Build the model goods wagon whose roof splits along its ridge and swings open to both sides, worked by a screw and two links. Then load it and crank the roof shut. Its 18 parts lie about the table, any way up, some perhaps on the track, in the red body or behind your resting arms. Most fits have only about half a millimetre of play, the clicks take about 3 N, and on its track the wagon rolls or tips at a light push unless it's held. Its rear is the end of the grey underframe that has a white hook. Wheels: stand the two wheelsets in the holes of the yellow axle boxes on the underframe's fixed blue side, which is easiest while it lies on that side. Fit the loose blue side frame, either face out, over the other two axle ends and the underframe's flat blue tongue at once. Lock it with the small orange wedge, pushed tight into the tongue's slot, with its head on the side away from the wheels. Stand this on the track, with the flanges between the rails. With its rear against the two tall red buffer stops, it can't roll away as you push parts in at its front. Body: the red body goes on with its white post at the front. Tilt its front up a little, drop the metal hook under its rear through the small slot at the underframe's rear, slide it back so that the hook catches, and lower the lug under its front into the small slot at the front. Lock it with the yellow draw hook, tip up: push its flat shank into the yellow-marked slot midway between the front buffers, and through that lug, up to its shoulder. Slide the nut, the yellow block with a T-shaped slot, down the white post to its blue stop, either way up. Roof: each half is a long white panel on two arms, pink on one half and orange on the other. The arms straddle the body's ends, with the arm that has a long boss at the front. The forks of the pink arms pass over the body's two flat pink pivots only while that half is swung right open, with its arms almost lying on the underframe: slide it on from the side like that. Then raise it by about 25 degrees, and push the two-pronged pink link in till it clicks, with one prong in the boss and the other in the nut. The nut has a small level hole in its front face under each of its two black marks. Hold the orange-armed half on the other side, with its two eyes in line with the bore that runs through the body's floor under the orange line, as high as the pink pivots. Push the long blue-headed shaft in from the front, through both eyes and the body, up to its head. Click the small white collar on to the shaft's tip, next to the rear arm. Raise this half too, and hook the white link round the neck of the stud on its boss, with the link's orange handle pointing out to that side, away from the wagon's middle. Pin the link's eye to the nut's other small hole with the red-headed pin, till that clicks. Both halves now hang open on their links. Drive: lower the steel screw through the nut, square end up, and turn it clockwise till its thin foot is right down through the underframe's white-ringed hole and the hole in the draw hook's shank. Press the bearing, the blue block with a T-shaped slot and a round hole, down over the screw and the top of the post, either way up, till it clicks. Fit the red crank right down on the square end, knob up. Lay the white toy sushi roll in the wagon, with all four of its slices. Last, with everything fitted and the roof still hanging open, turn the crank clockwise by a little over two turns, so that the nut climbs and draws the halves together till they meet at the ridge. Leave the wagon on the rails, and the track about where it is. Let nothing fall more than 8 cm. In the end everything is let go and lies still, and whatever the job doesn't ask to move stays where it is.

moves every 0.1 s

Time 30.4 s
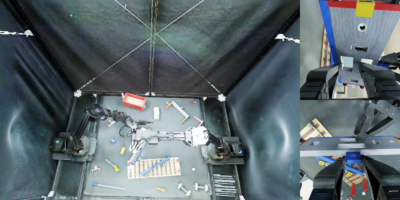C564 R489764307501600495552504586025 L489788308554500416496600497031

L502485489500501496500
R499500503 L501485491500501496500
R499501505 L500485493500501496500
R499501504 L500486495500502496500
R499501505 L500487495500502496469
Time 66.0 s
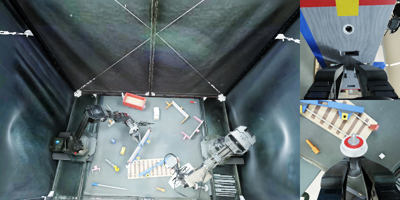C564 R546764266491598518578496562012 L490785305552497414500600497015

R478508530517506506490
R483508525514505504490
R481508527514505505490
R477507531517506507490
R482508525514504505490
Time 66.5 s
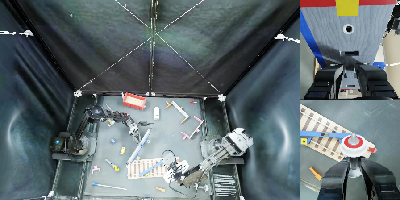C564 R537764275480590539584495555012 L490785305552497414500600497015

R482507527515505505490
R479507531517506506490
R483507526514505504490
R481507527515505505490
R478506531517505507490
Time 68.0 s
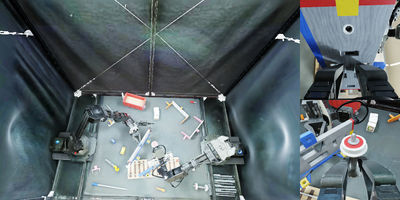C564 R516764300470548583594500534012 L490785305552497414500600497015

R486505522512505504490
R485507524513505505490
R485508523513504505490
R487508522512504504490
R490507519510504503490
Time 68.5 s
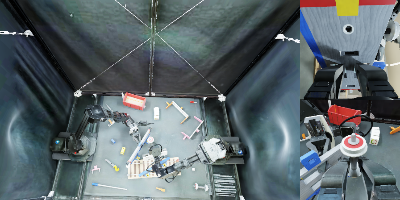C564 R510766307471532590596504529012 L490785305552497414500600497015

R496511513507503500490
R499514508505501499490
R501516505504501498490
R502515504503500498490
R503515505503500498490
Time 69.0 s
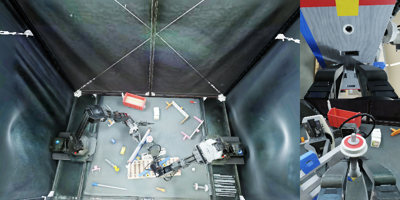C564 R509769309472528592596504528012 L490785305552497414500600497015

R503513505503500498490
R504511504503501497490
R504510504502501497490
R503507504502501497490
R503505502
R502505502
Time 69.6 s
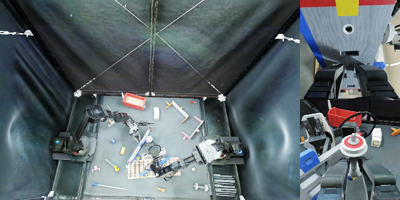C564 R509770309472528592596504528012 L490785305552497414500600497015

R502504502
R502504502
R503505502
R502505502
R502505502
R502505502
R502505502
R502505502
R502505502
R502505502
R503506503
R503506503
R502509505
R501512507501500499490
R501514508
R502514508
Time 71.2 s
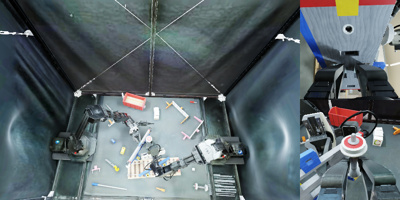C564 R508771309471528591596506529012 L490785305552497414500600497015

R501512507
R498512507501501499490
R498512507
R498509505
R501508504
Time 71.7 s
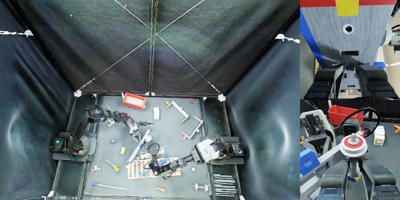C564 R507772310471529591596506528012 L490785305552497414500600497015

R502507503
R504506503
R503505502
R503505502
R503505502
R503506502
R503506502502500498490
R503506503
R503506502
R503506502
R503506502
R503506502
R503507502
R502505502
R503504502
R503504502
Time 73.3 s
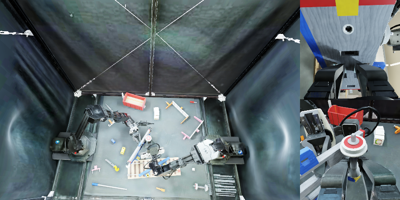C564 R507773311471528591596505528012 L490785305552497414500600497015

R502503502
R501502501
R501502501
R501502500
hold
R501501501
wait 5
R501504502
R502507503
R502509503
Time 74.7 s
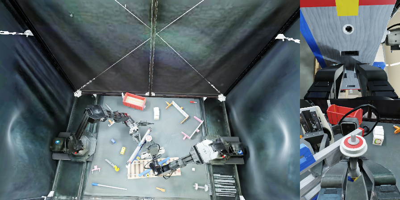C564 R508775311472528592596505528012 L490785305552497414500600497015

R501507503
R500504501
R500502502
R500499500
R499497498
R499497498
R499498499
R499497498
R499498498
R499498498
R499497498
R499497498
R499498498
R499498499
R499498499
R498498498
R499498499
R499498498
R498498498
R499498499
R499498499
R499498498
R498498499
R499498498
R499498499
R499498499
R499498500
R499498499
R499498500
R499498499
R499498499
R497496497499500503490
R496494495498499504490
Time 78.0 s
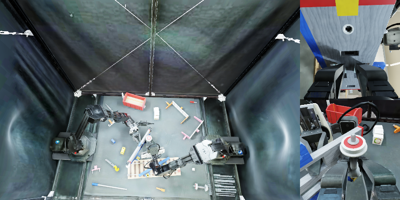C564 R508775311472528592596504528012 L490785305552497414500600497015

R497495496498499503490
R497496496498499502490
R499497498
R500498500500500501490
R500497500
R500497500
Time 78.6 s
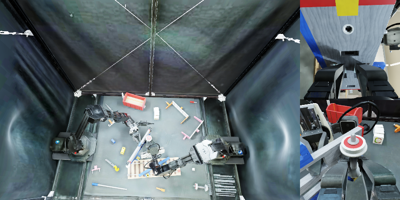C564 R508776311472528592596505528012 L490785305552497414500600497015

hold
R500498500
R499498499
hold
hold
hold
R499498499
hold
hold
R499499499
hold
hold
hold
R500498499
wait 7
R498504498
R498507497501500500490
R498508497
R498510499
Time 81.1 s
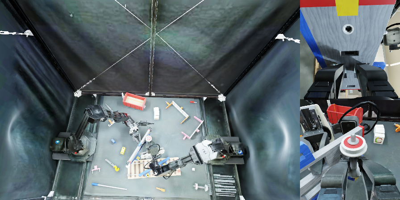C564 R508776311471527592596507528011 L490785305552497414500600497015

R498511498
R498510499
R499511500
R499513499
R499512499
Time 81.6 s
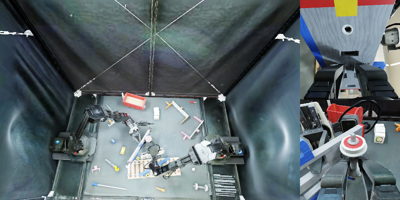C564 R507777311472527592596507528011 L490785305551498414500600497015

R499511500
R500508501
R501507501
R501506502
R501507501
R501506501
R501506501
R501506501
R501506501
R501506502
R501506501
R501506501
R500506501
R501506501
R501506501
R501506502
R500505501
R501506501
R501506502499500499490
R502505504498501500490
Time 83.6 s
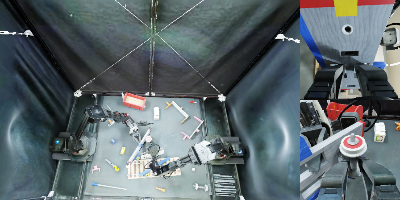C564 R508778311471527592596507528011 L490785305552497414500600497015

R502508503
R501509502500500500490
R501508501
R501507501
R501507501
